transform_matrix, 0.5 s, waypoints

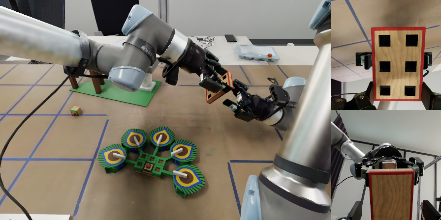R 412 -205 241, 2 88 47, 98 -11 17, 85. L 406 -204 280, 1 -83 -56, 98 -10 17, 64. Camera -67 -31 587, 74 2 -67, 2 -100 -1
right matrix: -0.197 0.980 0.019 0.412 -0.453 -0.109 0.885 -0.205 0.869 0.166 0.466 0.241; gripper: 0.085
left matrix: 0.198 0.980 0.013 0.406 0.552 -0.101 -0.827 -0.204 -0.810 0.171 -0.561 0.280; gripper: 0.064

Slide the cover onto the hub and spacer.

right matrix: -0.200 0.980 0.018 0.413 -0.451 -0.108 0.886 -0.191 0.870 0.169 0.463 0.247; gripper: 0.086
left gripper: 0.024
